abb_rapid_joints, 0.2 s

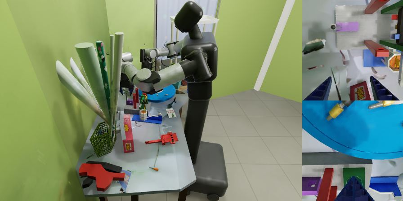R joints -49 -46 41 -105 -71 84 54, 346 -88 134, -1 26 -97, -100 -3 0, 0. L joints -70 39 -42 -78 73 94 131, 446 96 197, 1 -21 -98, -100 -3 0, 57. Camera 58 1124 886, 17 -81 -57, -98 -20 0
T_ROB_R: MoveAbsJ [-48.9,-45.9,40.5,-104.7,-70.6,84.1,53.7], vmax, fine, tool0;
T_ROB_R: g_MoveTo 0.0;
T_ROB_L: MoveAbsJ [-70.2,38.9,-42.2,-78.0,72.5,93.8,130.9], vmax, fine, tool0;
T_ROB_L: g_MoveTo 57.2;

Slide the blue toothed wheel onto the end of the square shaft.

T_ROB_R: MoveAbsJ [-49.2,-45.3,40.9,-104.5,-70.2,84.1,54.1], vmax, fine, tool0;
T_ROB_L: g_MoveTo 58.2;
